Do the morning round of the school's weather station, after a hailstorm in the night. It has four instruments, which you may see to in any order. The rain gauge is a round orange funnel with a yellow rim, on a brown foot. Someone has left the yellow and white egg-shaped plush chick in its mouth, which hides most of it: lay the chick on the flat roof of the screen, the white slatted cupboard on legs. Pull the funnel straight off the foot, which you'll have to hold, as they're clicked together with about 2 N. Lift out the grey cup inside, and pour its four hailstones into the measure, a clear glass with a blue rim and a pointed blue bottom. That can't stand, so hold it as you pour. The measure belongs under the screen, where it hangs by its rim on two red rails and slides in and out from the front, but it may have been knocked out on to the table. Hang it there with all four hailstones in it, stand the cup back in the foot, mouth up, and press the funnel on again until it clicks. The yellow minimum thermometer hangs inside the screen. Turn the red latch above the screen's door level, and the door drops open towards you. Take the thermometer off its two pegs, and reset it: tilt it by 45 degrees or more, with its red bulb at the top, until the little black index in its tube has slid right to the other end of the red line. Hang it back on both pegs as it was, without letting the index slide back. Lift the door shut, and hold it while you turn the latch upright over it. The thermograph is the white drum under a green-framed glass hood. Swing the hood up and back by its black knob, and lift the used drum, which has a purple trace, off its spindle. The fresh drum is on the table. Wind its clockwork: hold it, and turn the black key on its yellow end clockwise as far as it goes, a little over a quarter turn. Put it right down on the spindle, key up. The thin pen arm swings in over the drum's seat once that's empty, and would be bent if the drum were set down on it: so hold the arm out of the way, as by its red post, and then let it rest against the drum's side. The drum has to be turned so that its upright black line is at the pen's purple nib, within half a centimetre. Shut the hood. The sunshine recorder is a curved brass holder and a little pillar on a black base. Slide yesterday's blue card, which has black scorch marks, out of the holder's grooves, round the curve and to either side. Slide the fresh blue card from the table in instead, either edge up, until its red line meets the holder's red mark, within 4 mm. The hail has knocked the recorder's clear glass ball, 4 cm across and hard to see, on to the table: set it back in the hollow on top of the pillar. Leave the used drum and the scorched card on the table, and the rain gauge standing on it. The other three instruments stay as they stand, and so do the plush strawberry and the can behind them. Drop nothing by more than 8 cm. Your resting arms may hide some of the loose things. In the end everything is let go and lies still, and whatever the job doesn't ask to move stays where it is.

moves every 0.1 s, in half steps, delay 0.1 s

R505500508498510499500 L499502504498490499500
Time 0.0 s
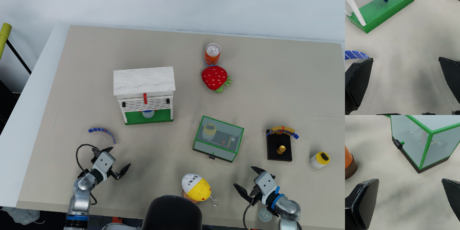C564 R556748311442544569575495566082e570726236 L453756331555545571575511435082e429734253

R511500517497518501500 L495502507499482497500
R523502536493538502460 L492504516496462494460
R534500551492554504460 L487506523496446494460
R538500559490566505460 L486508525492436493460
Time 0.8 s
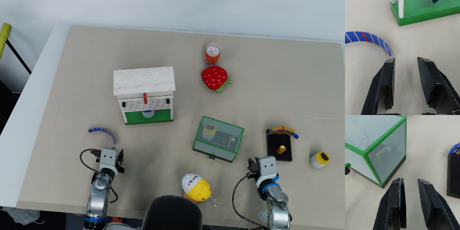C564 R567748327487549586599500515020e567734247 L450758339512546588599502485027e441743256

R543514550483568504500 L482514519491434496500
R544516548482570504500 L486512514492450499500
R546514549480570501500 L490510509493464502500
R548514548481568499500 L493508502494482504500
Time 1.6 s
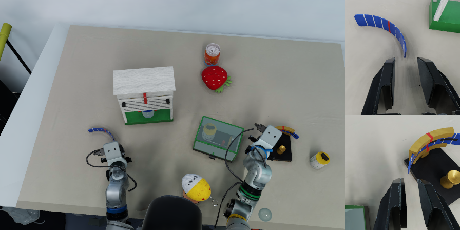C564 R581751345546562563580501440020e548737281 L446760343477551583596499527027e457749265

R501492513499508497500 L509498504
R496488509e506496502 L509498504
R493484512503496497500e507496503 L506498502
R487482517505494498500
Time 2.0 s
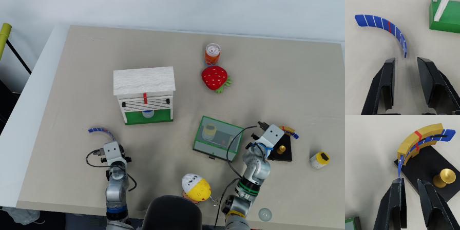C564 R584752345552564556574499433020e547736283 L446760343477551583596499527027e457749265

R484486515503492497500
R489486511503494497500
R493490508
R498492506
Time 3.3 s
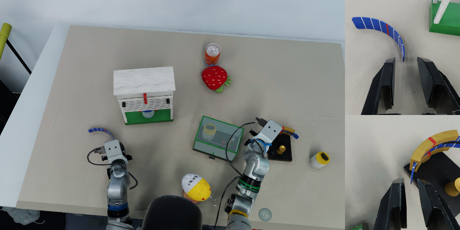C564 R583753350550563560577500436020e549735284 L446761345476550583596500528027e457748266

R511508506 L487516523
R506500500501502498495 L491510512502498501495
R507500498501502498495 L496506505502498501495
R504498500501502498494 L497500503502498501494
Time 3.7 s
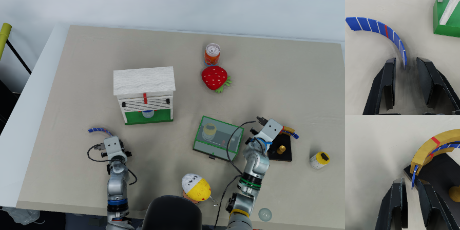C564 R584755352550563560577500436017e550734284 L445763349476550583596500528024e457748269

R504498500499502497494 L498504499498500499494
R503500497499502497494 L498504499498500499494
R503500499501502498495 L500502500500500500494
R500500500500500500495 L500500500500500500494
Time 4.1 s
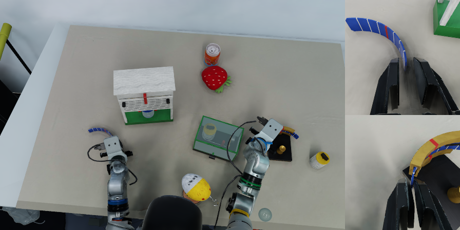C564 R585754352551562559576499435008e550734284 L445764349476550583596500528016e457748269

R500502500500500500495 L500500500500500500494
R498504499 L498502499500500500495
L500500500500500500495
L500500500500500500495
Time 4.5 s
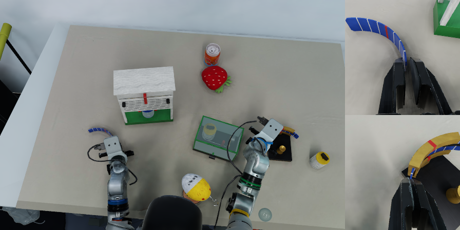C564 R585754352552562559576499435003e550734284 L445764349476550583596499528007e457748269

L498500499499500502495
R498502499500500500507
hold
hold
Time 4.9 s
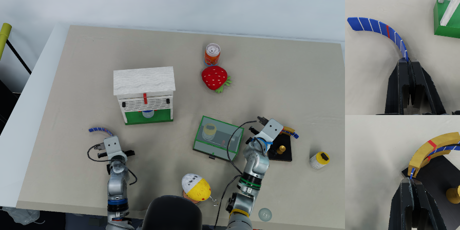C564 R585754352552562559576499435003e550734284 L444764349476550583596500528002e457748269

L498500499500500500507
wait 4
R495502496499494502500 L500490500
R491502495499490502500 L502480501
R485500488499480502500 L502462501
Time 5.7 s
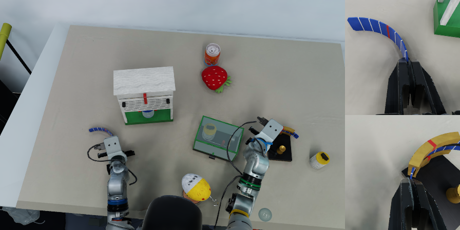C564 R585754351551561560577499436003e550734284 L445763349476550583596500528002e456748269

R483500483499472502500 L499446502
R480498480500466500500 L497450501
R479496477500464500500 L498462499
R481496478500460500500 L498480499
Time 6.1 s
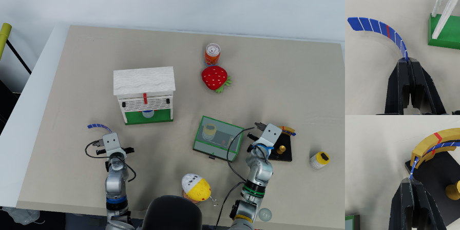C564 R582755348541562567586499449002e553736279 L445756349476550583596500527002e456747272

R483494477501456503500 L500488500
R484494479501454503500 L499494502
R485494477501456503500 L499494502
R489492479503456503500 L499494502
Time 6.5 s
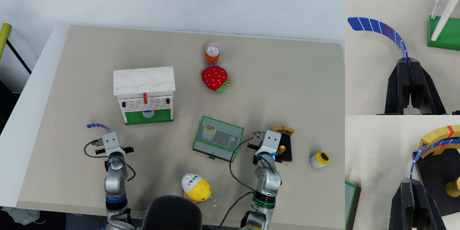C564 R580755344522563574596498473002e561736271 L445754349476550583596501527002e456747273

R489490479505456504500 L501494503
R493488478505456504500 L501496503
R495488479505456504500
R498490478505456504500
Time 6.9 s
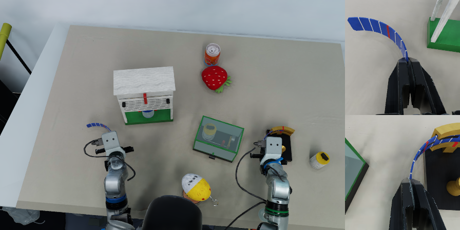C564 R578755339502564577600498500002e570731263 L445754349476550583596500528002e456747274

R500490478505456504500
R502490477505456504500
R505490476503456503500
R507490475503456503500
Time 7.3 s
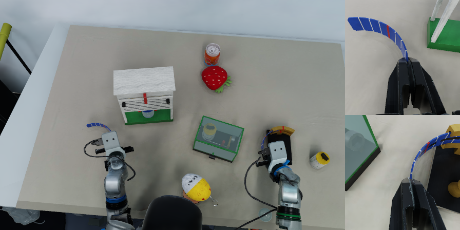C564 R578755335481564575597499526002e575725258 L445754349476550583596500528002e456747274

R510490474504454501500
R514490475504456501500
R516490474504456501500
R522490476504458501500
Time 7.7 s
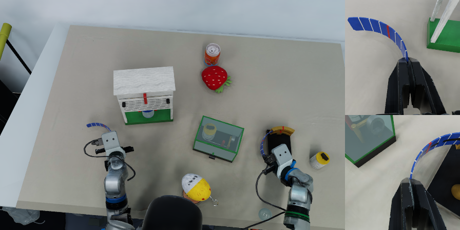C564 R578756330460563566586501551003e577721259 L445754349476550583596500528002e456747274

R526490476504458500500
R528490483505470498500
R526496482501480496500
R519496488501490496500
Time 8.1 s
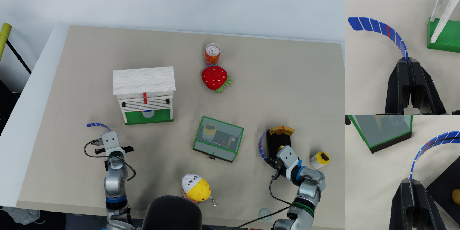C564 R580755327444562555571502571002e577719265 L445754349476550583596500528002e456747274

R517492496
R513492500
R511488504506504500500
R511486506506504500500
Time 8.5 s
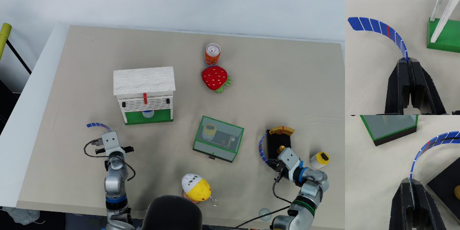C564 R580756325442563551567502574002e577718267 L445754349476550583596500528002e456747274

R511486506506504500500
R511488506504504500500
R507490503
R506494502
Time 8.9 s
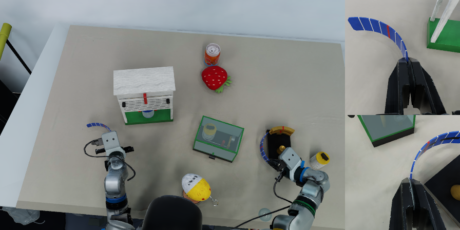C564 R581755326443563553568501573002e577718267 L445754349476550583596500528002e456747274

R502496501
hold
hold
hold
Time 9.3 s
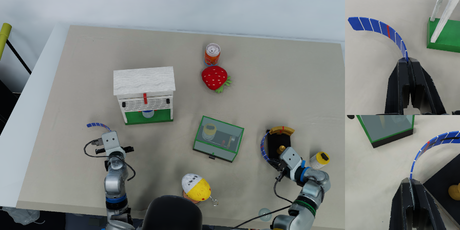C564 R582754326443562553568500573002e577718267 L445754349476550583596500528002e456747273

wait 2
R504482489500506500500 L507488494506508502500
R508464478498512499500 L513476488512514502500
R518440445497528497500 L529448474524532505500
R523426421498542495500 L540424466536546507500
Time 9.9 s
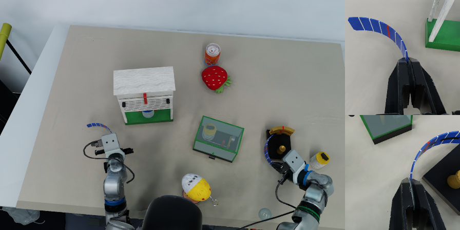C564 R584752321448565555573501568002e579716260 L446752348480547586597500523002e454747270

R524464407498548493500 L553410460543556510500
R522502419505550491500 L559406462545558511500
R525538445510540491500e472512421 L560410465544558512500
R527556461507530492500e475524452 L558416464544558514500
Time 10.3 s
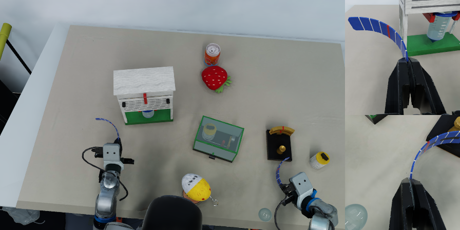C564 R588753302467571562589502545002e579711238 L454739341507526596600504492002e445746259

R518552485507516494500 L556424465542558518500
R510554485501508498500 L553428467541558522500
R508540490 L550438470539556527500e453468489
R505532491 L548448469536554530500e455468500
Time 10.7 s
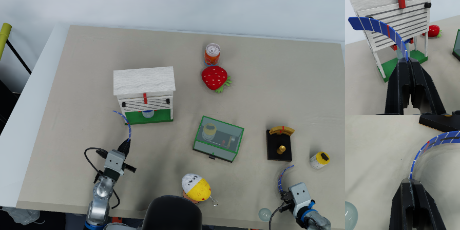C564 R590760300475569568593499536002e576715233 L464727336540505592590519460002e438742253

R504522491 L549456471534552534500
R504514491 L550462474532552535500
R505508491 L549470478530550539500
R505506491 L550476480529548541500
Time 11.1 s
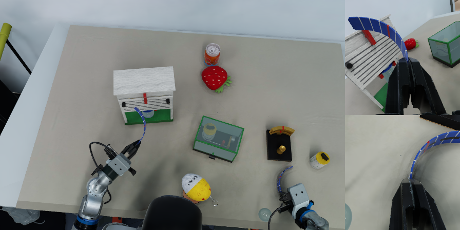C564 R591763300475569568593498537002e576716234 L474718331568498574567545440002e431737257

R503506493 L551486485526546546500
R505506493 L550492487525544548500
R505506493 L550500491522540551500
R502504494 L550506493521538553500
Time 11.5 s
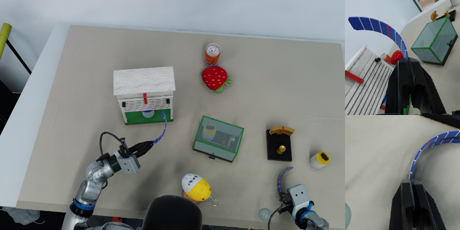C564 R591763299475570567593498536002e575716234 L484714328586507550532569435002e427731268

R501502498 L549512499519534556500
L548520503519532558500
L548528507515528561500
L549534512513524563500
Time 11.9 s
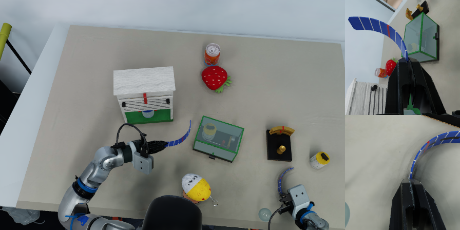C564 R591764299476570567593498536002e575716234 L495714327590530532492583444002e427722282

L549544516511520566500
L547552522511516568500
L548560526508512569500
L546564532508508569500
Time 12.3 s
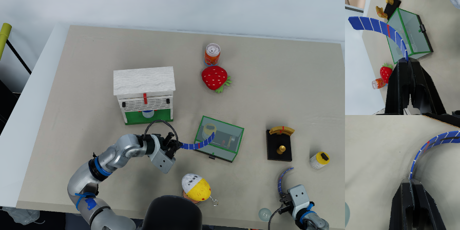C564 R591764299476570567593498536002e575716234 L506719327577560522452577459002e435714297

L531554531507502554500
L517540528506498541500
L502520522505496521500
L500502517504496508500e506484507
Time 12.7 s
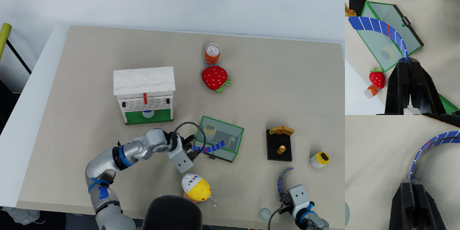C564 R591764299476570567593498536002e575716234 L513728330556580521428560465002e447710306

R500500500500500500518 L495492513e496488500
R500500500500500500518 L498488512501496496500
R499498502500500500512 L499486508501496496500
L498486510501496496500
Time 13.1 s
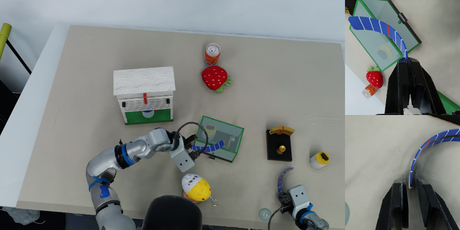C564 R591764299476570567593498536018e575716234 L512729331553582522426557465002e448708306

L499486508501496496500
L500490506
L499494504
hold
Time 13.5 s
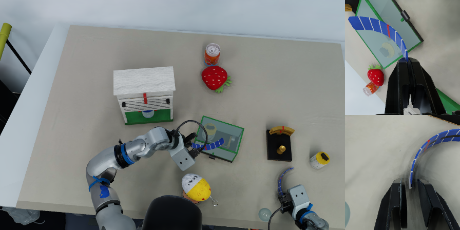C564 R591764299476570567593498536019e575716234 L512728332554581523427559465002e448708306

hold
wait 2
R502490494
R505480487
R503460486505496498500
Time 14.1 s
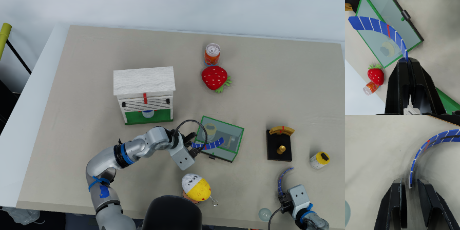C564 R591763298476571566593498536019e576715233 L512727332554581523427559464002e447708306

R501446492508490496500
R484442526514472486500
R469444559521456478500
R456452577523444472500
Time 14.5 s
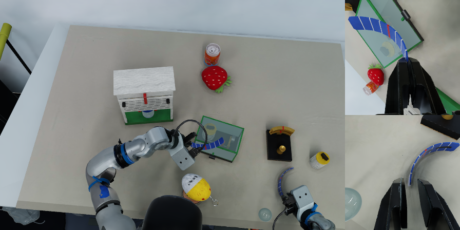C564 R590755299473569567589492544019e576712233 L512727332554581523427559464002e447708306

R450466571520440469500
R448472564519440467500
R448474559519440467500
R447474555519438467500
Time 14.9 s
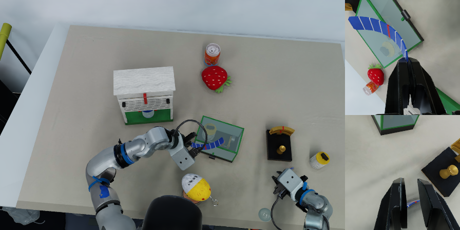C564 R581746313461564566565469569019e579712242 L512727332554581523427559464002e447708306

R449476549519438467500
R448478542517440466500
R447480538518440464500
R444480535517440466500
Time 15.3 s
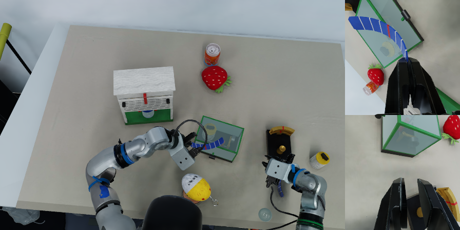C564 R572739324450564559528448581019e581713253 L512727332554581523427559464002e447708306

R443480532519438467500
R443478526519438467500
R445478522518438464500
R444476519520438465500e486476565
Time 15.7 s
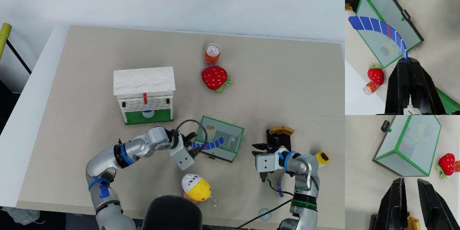C564 R562733330443567548487435575019e579713266 L512727332554581523427559464002e447708306

R442476517520438465500e484468565
R441478508520438465500
R436474506518438468500
R434472501520438469500
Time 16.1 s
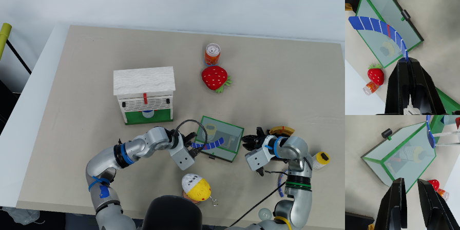C564 R552727334443574536449433554019e576708277 L512727332554581523427559464002e447708306

R437468498520438469500
R450478492515450476500
R460488492509462482500
R476498495504480491500
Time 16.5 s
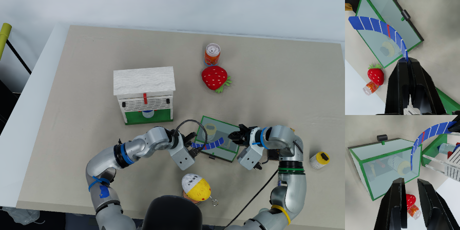C564 R543722333446579527425440525019e573702284 L512727332554581523427559464002e447708306

R485494501503490497500
R491496501
R490494503
R493494502
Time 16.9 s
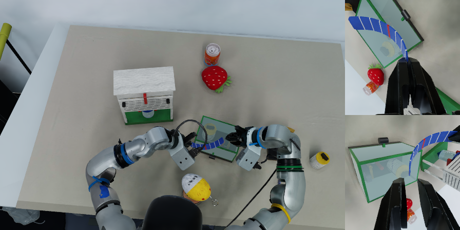C564 R542722333446581525422441521019e573701285 L512727332554581523427559464002e447708306

R495494502
R495494502
R497496503
hold
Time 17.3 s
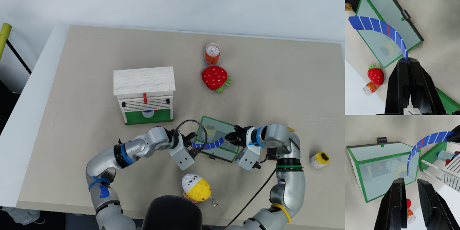C564 R541722333446580525422441520019e572701285 L512727332554581523427559464002e447708306

hold
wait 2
R496506500
R491514501499502504500
R486530503498502506500
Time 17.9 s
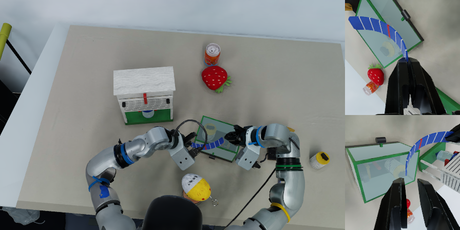C564 R540722333445580525422440519019e572701285 L512727332554581523427559464002e447708306

R483540506498504506500
R482534508e501502498
R486524510e503492499
R496520505500502496495
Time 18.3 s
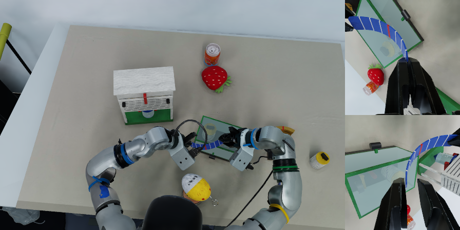C564 R537726334442577525425437521019e572703285 L512727332554581523427559464002e447708306

R499514502499502497495
R504506501501500498494
R504504501501502498494
R506504500501502498495
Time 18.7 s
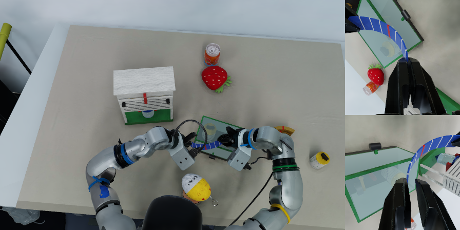C564 R536728334442578524425438521013e572702285 L512727332554581523427559464002e447708306

R504502500499502497495
R506502500499502497495
R504502501500500500495
hold
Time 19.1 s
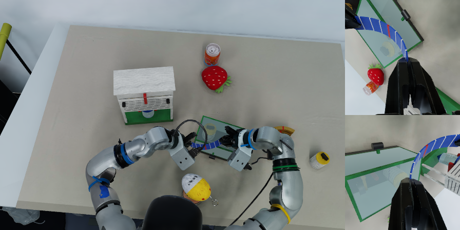C564 R536729334443579524424439521002e572702285 L512727332554581523427559464002e447708306

hold
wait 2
R498500499500500500507
hold
hold
